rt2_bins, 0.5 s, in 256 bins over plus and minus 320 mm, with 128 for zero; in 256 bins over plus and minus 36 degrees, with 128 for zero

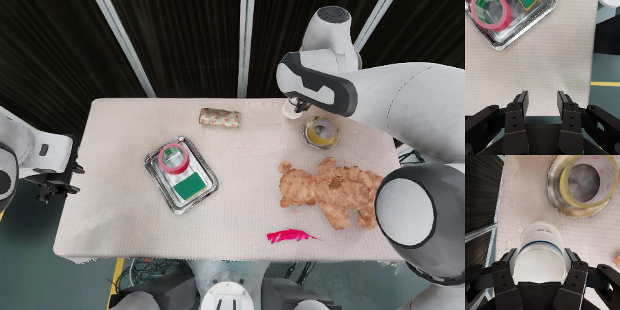R 672 -207 129, 0 2 -100, -98 -22 0, 58. L 335 365 273, 0 1 -100, -100 -2 0, 38. Camera 188 -22 846, 36 2 -93, 4 -100 -1

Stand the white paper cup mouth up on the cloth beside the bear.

0 121 135 136 135 119 154 82 128 128 128 128 128 128 9
